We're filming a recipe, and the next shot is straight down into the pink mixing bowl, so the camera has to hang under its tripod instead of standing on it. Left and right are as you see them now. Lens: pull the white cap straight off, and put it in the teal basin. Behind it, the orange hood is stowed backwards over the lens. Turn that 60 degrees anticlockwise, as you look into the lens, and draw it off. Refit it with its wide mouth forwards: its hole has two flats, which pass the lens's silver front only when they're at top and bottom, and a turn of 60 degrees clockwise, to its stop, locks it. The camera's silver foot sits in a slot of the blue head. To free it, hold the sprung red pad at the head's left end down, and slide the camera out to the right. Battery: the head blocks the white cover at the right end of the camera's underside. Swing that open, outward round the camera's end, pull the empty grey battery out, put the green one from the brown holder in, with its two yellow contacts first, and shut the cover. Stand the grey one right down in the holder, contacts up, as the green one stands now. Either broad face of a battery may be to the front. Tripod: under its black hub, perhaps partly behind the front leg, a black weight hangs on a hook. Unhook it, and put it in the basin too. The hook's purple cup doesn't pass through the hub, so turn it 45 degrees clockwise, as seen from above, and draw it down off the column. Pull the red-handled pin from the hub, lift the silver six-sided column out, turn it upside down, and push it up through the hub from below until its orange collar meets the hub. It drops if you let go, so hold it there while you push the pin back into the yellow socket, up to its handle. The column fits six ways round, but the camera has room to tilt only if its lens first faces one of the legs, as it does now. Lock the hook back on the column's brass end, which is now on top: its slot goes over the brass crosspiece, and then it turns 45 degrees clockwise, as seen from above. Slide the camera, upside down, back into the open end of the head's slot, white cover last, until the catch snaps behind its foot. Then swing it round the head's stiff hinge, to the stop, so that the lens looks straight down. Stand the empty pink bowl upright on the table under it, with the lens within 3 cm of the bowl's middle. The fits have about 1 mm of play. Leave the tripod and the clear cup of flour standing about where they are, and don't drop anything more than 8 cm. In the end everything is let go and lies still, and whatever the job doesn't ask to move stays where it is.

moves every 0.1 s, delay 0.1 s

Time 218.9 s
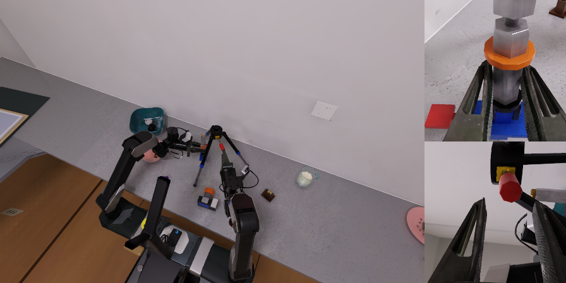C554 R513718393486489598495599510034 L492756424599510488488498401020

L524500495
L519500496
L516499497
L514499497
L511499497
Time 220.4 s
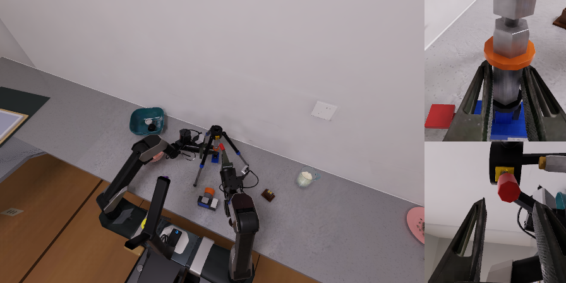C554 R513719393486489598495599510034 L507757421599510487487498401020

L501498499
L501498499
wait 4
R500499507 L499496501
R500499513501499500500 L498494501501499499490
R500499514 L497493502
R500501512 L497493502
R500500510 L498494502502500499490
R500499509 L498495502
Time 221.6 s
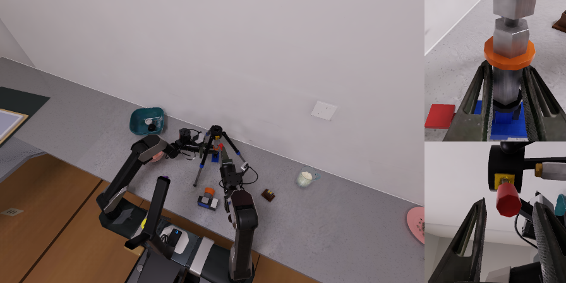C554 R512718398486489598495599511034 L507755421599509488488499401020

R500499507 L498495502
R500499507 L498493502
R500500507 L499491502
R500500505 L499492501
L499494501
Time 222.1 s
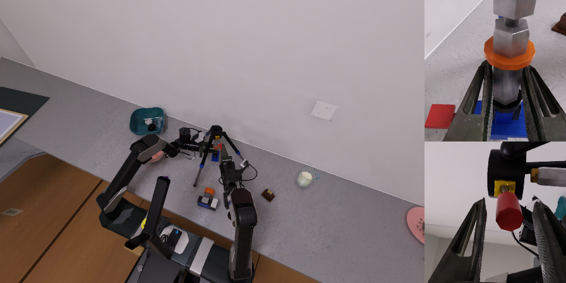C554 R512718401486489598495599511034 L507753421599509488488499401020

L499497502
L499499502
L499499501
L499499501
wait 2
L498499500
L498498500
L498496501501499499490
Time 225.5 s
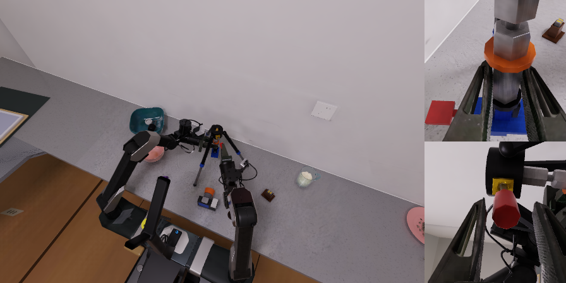C554 R512718401486489598495599511034 L507741421598517486487493401020

L499451502507499490490
L499451501507499490490
L499451501507499490490
L498451502508499490490
L498451502508499490490
L499451501508499490490
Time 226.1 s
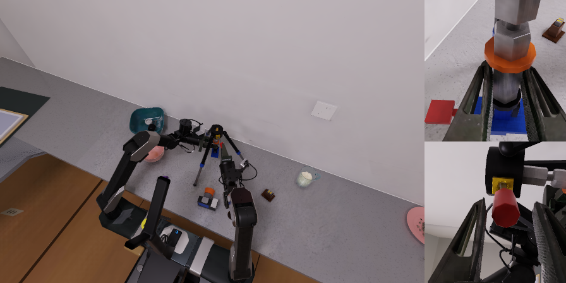C554 R512718401486489598495599511034 L507741421598518487488492401020

L499454500508500490490
L498466499506501492490
L501509500
L502510501
L502510501
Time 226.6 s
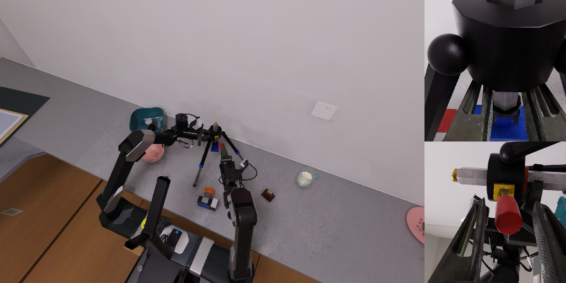C554 R512718401486489598495599511034 L506726421599508488488500401020

L502510501
L502509501
L502509500
L501508500
L501508500
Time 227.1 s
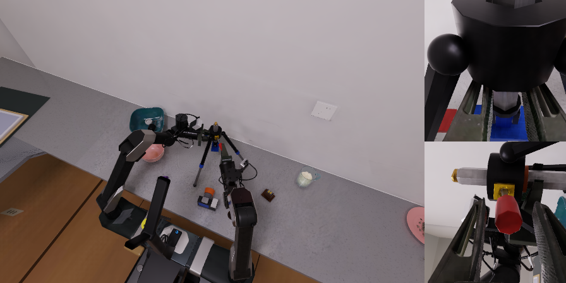C554 R512718401486489598495599511034 L506726421599507488488501401020

L501508500
L501507500
L501507500
L501507500
L501506500
L501506500
L500506500
L500505499
L500505500
L500505500
L500504500
L500504500
L500504500
L500504500
L500504500
L500503500
L500502500
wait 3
L500499500
L500498500
hold
hold
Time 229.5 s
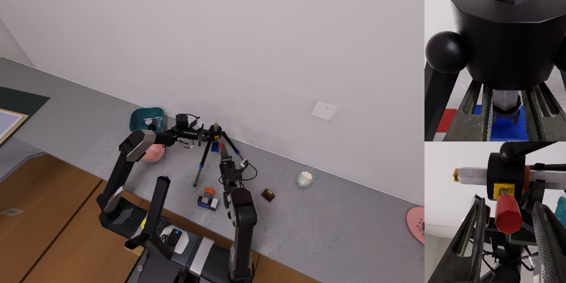C554 R512718401486489598495599511034 L506726421599508488488501401020

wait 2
L500498500
L500496500
L500497500
L500497500
L500497500
L500497500
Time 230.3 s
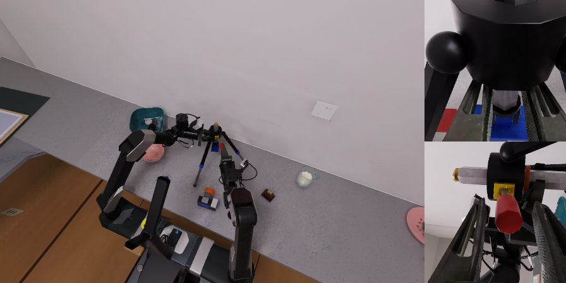C554 R512718401486489598495599511034 L506726421599508488487500401020

L500497500
L500497500
L500497500
L500497500
L500498500
L500497500
L500497500
L500498500
L500498500
L500496500
L500495499
L500496499
L500496499
L500496499
L500496499
L500496499
L500496499
L500496499
L500496499
L500497499
L500498499
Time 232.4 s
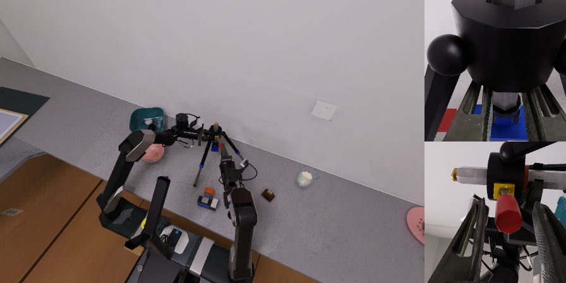C554 R512718401486489598495599511034 L506726421599509488488500401020

L500498499
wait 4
R499497499499500499466
R498495499497500498466
R497494498494500497480
R497493498493500497482
R497493498495499498483
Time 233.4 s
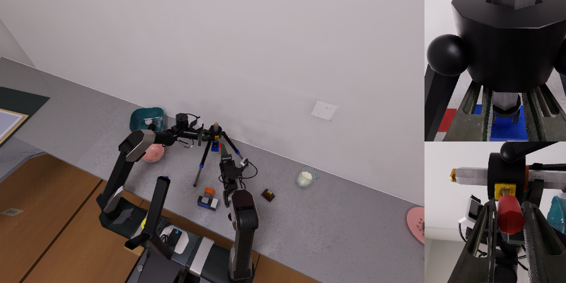C554 R512717401486495599498600505019 L506726421599509488488500401020

R497494498497499498483
R498495498
R498497499
R498498499
R498499499
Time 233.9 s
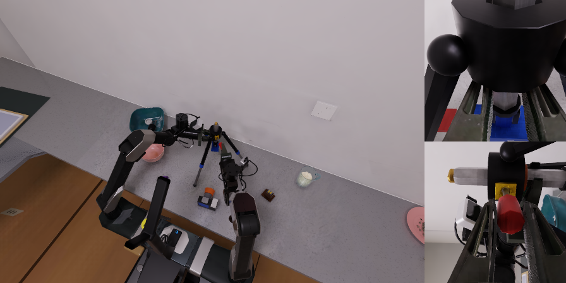C554 R512716401486500599500600500018 L506726421599509488488500401020

R497500501
R496501503
R496501505
R495500506
R495500506
R495500506
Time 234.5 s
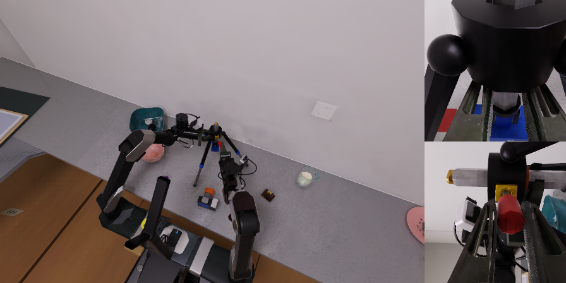C554 R511716403486500599500600500018 L506726421599509488488500401020

R495500506
R495500506
R495500506
R495500507
R494500507
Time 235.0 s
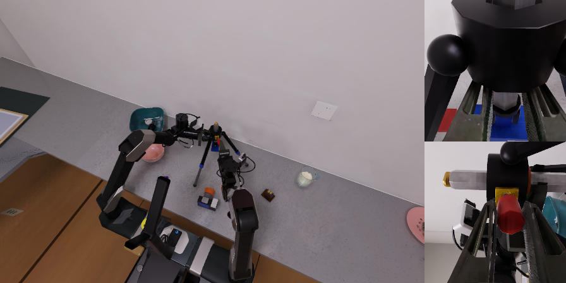C554 R510716406486500599500600500018 L506726421599509488488500401020

R494500508
R495500505
R495500505
R495500506
R496500505
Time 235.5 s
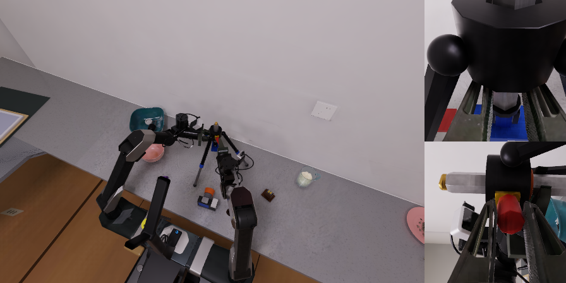C554 R509716409486500599500600500018 L506726421599509488488500401020

R496500503
R495500504
R495500504
R495500503
R496500502
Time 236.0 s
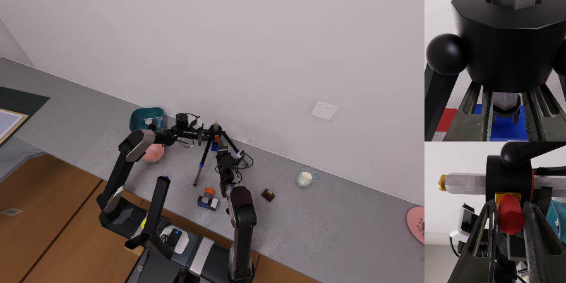C554 R508716410487500599500600500018 L506726422599509489489500401020

R496500502
R496500502
R496500502
R496500502
R496500502
R496500502
R496500502
R496500502
R496500502
R496500502
R496500502500499500519 L500500499500501500514
R496500502500499500519 L500500499500501500509
R496501501500499500514 L500500500500500500507
L500503503
L500502503
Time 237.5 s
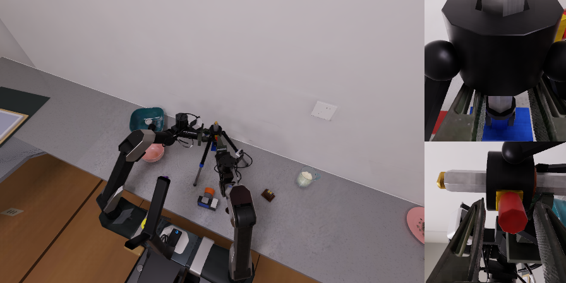C554 R507716411485500599500600500036 L506725421599508487487500401029

L500502503
L500502503
L500502503
L500502502
L488501504
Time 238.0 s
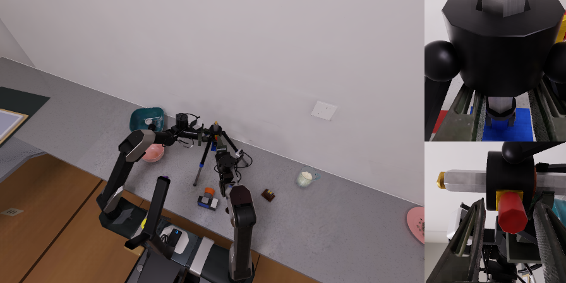C554 R507716411485500599500600500036 L506725421599508488488501401029

L477501506
R502499490 L465500507
R504498479 L459500507
R503497482 L470502508
R504497481501499498530 L474509509497496504528
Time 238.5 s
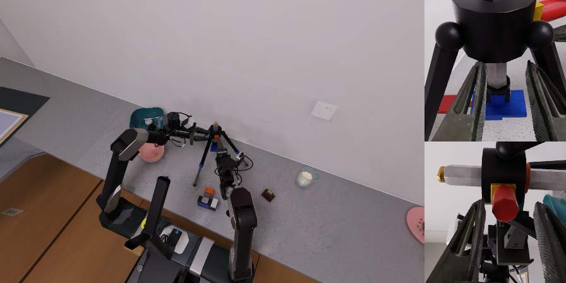C554 R508716406485500599500600500036 L494720421599504486486505401030

R506502477499499495530 L473523508493495509528
R506510483496498489518 L475538507488492515516
R505511493496496484500 L481543505485490518500
R505515498495495483500 L483545501485490519500
R505518500494495483500 L481546498485490520500
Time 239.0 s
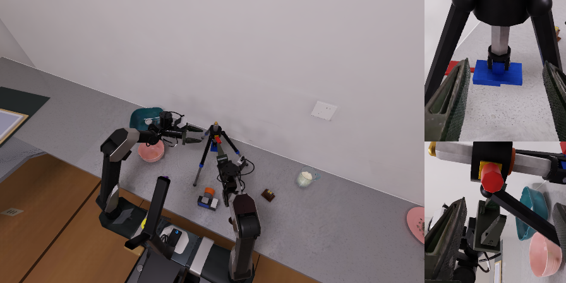C554 R508721399480509598519598495066 L486726422598517495496495400056

R505517500495495483500 L478548495486490520500
R505516499495494483500 L476547491486491521500
R505518498495493483500 L473547488487492521500
R506517497495492483500 L472545486488493521500
R506518496495491484500 L474539487489494518500
